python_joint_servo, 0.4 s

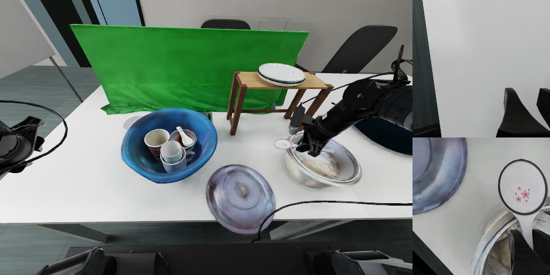R joints 1 83 -66 2 67 -60, 298 -285 177, 19 3 -98, 85 -51 15, 14. L joints 19 57 -54 25 60 -70, 206 454 246, 37 50 -78, 93 -20 31, 27. Camera 6 43 527, 68 -3 -73, -1 -100 3
right.servo_j([0.019, 1.451, -1.161, 0.040, 1.175, -1.044])
right.gripper.move(0.014)
left.servo_j([0.323, 1.003, -0.941, 0.432, 1.048, -1.226])
left.gripper.move(0.027)

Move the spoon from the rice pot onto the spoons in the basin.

right.servo_j([0.215, 1.544, -1.203, 0.021, 1.183, -0.818])
right.gripper.move(0.000)
left.gripper.move(0.028)
